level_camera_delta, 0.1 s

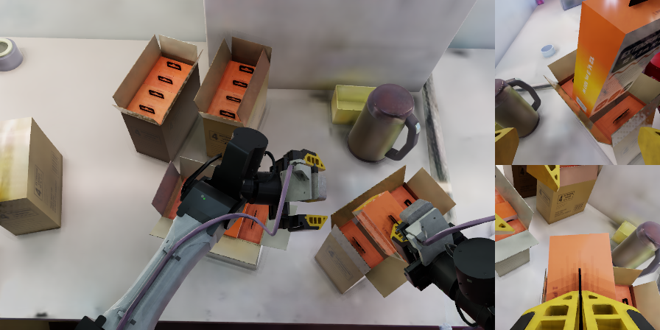R 270 612 225, -33 52 79, 79 -30 53, 1. L 151 655 308, 94 33 9, 0 26 -97, 84. Camera 1022, 3 87 48, 100 -3 0

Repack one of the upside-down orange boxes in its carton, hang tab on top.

R499501498505500495499 L500500500500500500499
